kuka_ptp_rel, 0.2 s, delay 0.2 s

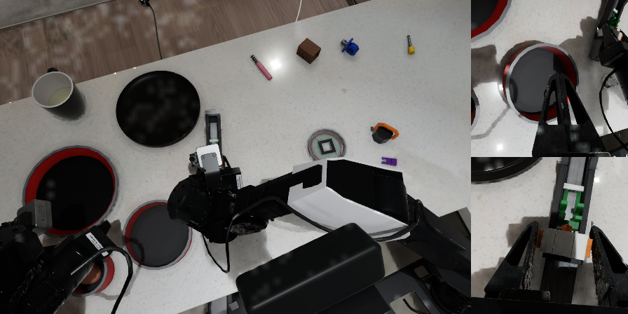R joints 56 134 -93 -2 -62 42, 400 9 43, 79 -20 -58, -24 -97 1, 43. L joints -13 77 -49 6 -12 -21, 334 226 162, 52 -41 -75, -4 -89 46, 0. Camera 186 51 718, 29 -13 -95, -41 -91 0

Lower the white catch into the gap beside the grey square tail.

R: PTP_REL {A1 -0.14, A2 -0.70, A3 3.03, A4 -5.20, A5 0.82, A6 -1.52}
R: GRIP(0.0)
